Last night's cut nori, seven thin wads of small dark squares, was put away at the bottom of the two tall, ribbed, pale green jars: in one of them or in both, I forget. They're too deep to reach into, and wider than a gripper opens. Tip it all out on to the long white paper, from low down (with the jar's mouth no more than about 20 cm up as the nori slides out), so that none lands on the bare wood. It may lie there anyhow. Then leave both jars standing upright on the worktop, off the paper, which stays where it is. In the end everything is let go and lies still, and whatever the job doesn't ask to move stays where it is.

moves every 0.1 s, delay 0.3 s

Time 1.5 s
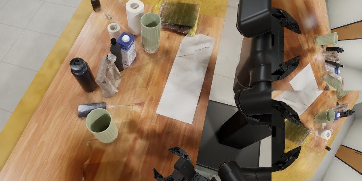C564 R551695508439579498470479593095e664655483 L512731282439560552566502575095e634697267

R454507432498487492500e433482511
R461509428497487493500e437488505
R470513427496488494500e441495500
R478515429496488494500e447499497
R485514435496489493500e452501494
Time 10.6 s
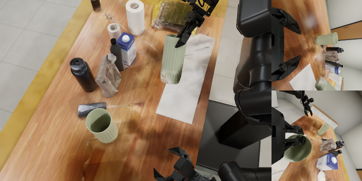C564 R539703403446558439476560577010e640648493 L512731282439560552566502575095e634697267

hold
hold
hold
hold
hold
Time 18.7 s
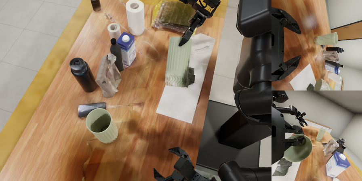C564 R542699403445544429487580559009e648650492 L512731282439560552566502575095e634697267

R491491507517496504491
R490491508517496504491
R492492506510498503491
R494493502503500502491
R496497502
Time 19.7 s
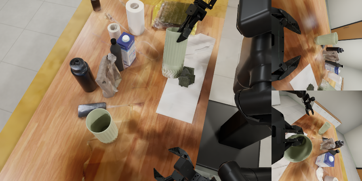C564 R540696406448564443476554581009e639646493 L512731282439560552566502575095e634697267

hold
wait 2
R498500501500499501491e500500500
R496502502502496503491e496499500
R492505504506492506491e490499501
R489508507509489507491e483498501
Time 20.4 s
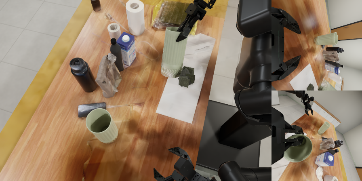C564 R539695407448563443477554581009e638646493 L512731282439560552566502575095e634697267

R486510510512486508491e479497501
R483514515514485507491e475497500
R480516521515484506491e473498499
R478519526517485505491e472499498
R477519531517487504491e472499497
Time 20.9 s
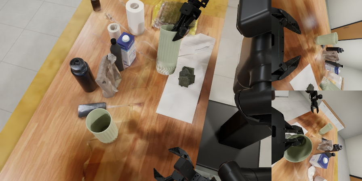C564 R534700412452567444454536581009e631645494 L512731282439560552566502575095e634697267

R476516535517489501491e472499496
R475514538516492500491e472500495
R475510536515495500491e474501495
R479508533513497498491e477501495
R482504528510498498491e480501495
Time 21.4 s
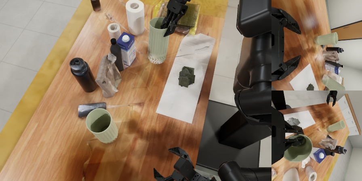C564 R523708430461581456435510576009e618644493 L512731282439560552566502575095e634697267

R485502522507500499491e486501496
R491501514505500500491e492501498
R496501506e496500499
R498501502
R499501502
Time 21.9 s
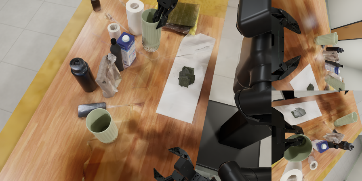C564 R516710443465588468433501575009e609645491 L512731282439560552566502575095e634697267

R498501502
R498500502
R498500502
R498500502
R499501502
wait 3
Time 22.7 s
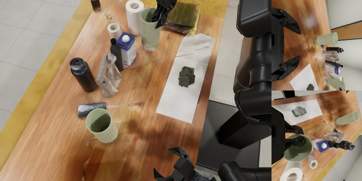C564 R516711443465588469433500574009e609645491 L512731282439560552566502575095e634697267

hold
R500504500
R500507500
R501509500
R501509500
R501508500
R501507500
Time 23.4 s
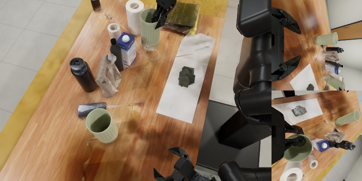C564 R516712443465588469433500574009e609645491 L512731282439560552566502575095e634697267

R500506500
R500506500
R500506499
R501505500
R501505500
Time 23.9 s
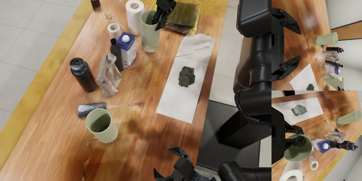C564 R516715443465588469433500574009e609646491 L512731282439560552566502575095e634697267

R500504500
R500505499
R500505499
R501505500
R500504500
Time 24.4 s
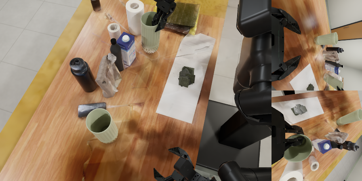C564 R516718443465588469433500574009e609647491 L512731282439560552566502575095e634697267

R500504500
R500505499
R500504499
R501503500
R501503500
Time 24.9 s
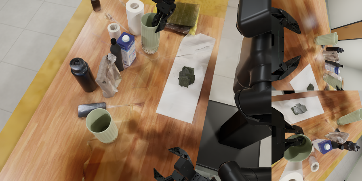C564 R516719443465588469433500574009e609648491 L512731282439560552566502575095e634697267

R501502500
R501502500
R501503500
R501502500
R501502500
R501502500
R501502500
R501501500500501499540
R501501500500501499540
R503498498499500499540
R502495498499500499540
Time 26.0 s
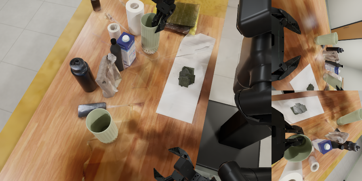C564 R515719444464588469434499575014e609648491 L512731282439560552566502575095e634697267

R502479500500500499540
R502463501500500500540
R500450503500500502527
R503447505500500501514
R505451507500500501505
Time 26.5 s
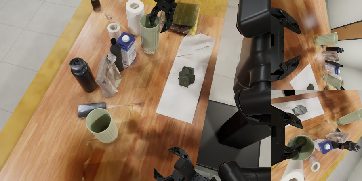C564 R517713444466589469433500575080e609645491 L512731282439560552566502575095e634697267

R506456508
R503474506
R499489504
R500498502
hold
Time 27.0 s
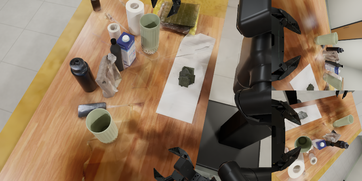C564 R519693446465588468433500574095e611639491 L512731282439560552566502575095e634697267

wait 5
L499500499e499499498
L497499495499500499500e496496492
L494499489498500498500e492492484
L491498483496501497500e488487477
L487496480495501496500e483482471
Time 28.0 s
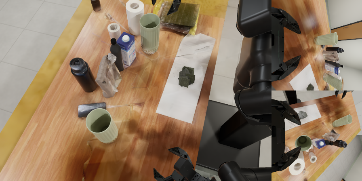C564 R519692446465588469433500574095e611638491 L511730282439560552566502575095e632696265

L483493478495501496500e477478466
L479490477494501495500e472473465
L474487478493501495500e466469464
L469483483493502495500e459466465
L465481488493502495500e454463468
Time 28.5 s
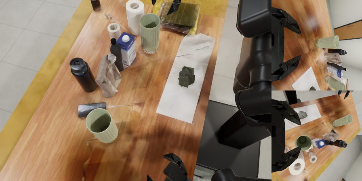C564 R519692446465588469433500574095e611638491 L504728273444567548567503574095e621687253

L461478494493503495500e449461473
L459476503493504495500e445461479
L458476513493504496500e442461486
L458477523494504496500e441462493
L461479532495505496500e439464500
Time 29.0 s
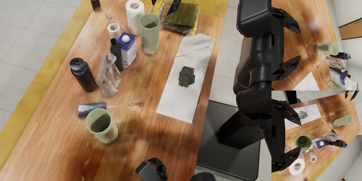C564 R519692446465588469433500574095e611638491 L485717270452577542571506571095e598669240

L463480540495506496500e439467507
L468484547496506495500e441471514
L473486553497507495500e444475519
L479490554498507495500e449479522
L484493554498506496500e455483524
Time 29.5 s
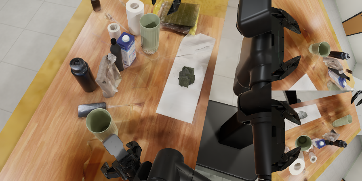C564 R519692446465588469433500574095e611638491 L467707288461584539577506564095e569652241

L489495550498505496500e461486524
L494496546499505496500e468489523
L497499538499505496500e475493520
L499500527499503497500e482496515
L500500517e490498509
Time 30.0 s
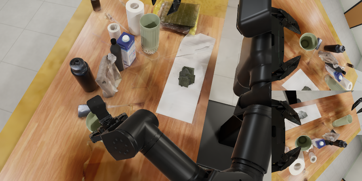C564 R519692446465588469433500574095e611638491 L461703315472587540584502555095e548644252

L500501506e497499503
hold
hold
hold
hold
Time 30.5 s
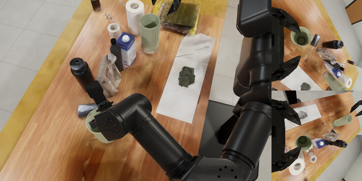C564 R519692446465588469433500574095e611638491 L461703322475589540585500553095e542641257

L504478495
L508457488
L503465491
L499486497
hold
hold
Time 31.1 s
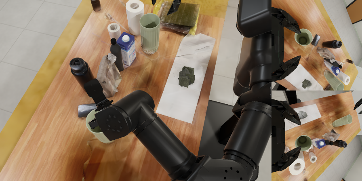C564 R519692446465588469433500574095e611638491 L462692320475588540585500553095e543639256

hold
hold
hold
hold
hold
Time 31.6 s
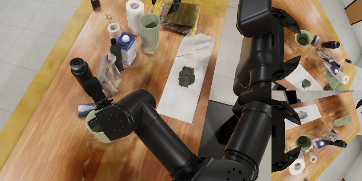C564 R519692446465588469433500574095e611638491 L463692320475588540585500553095e543639256

hold
hold
hold
hold
hold
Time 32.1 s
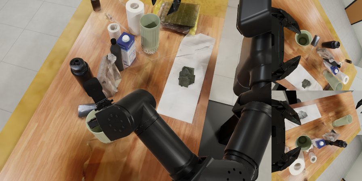C564 R519692446465588469433500574095e611638491 L463692319475588540585500553095e543639256

hold
hold
hold
hold
hold
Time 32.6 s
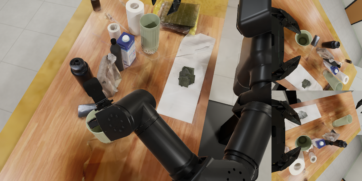C564 R519692446465588469433500574095e611638491 L463692319475588540585500553095e543639256

done
